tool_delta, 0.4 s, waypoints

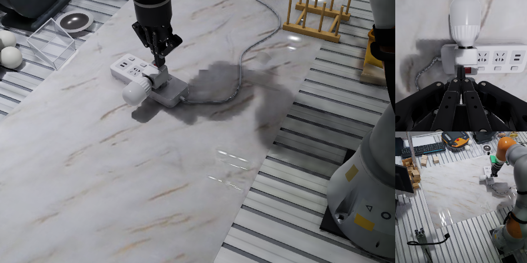R -114 634 789, -1 100 0, -77 -1 64, 0. Camera 743, -3 74 67, 100 4 0

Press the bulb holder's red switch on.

R501499506500500500499
